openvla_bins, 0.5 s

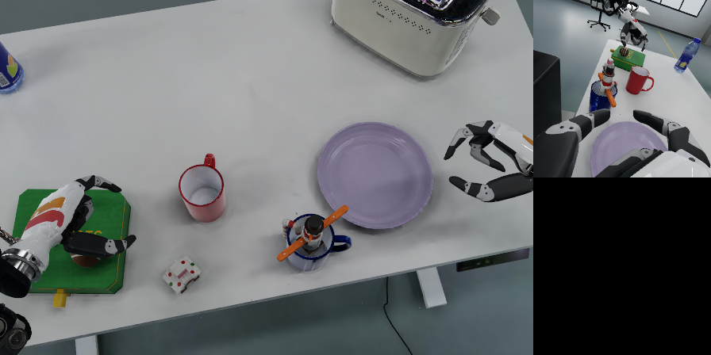R 251 -14 785, -95 25 16, -24 -97 10, 24, tips -8 108 204, -9 156 208, -16 119 145, -37 124 145, -55 128 144. L -222 56 852, 75 11 65, -26 -85 45, 76, tips -16 98 185, -14 198 188, 1 134 131, 21 141 129, 39 150 128. Camera 948, 0 -37 -93

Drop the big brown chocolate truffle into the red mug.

128 128 128 128 128 128 71 128 128 128 128 128 128 128 128 128 128 128 128 128 128 128 92 147 126 115 116 155 179 128 130 128 128 126 128 128 128 128 128 128 128 128 128 128
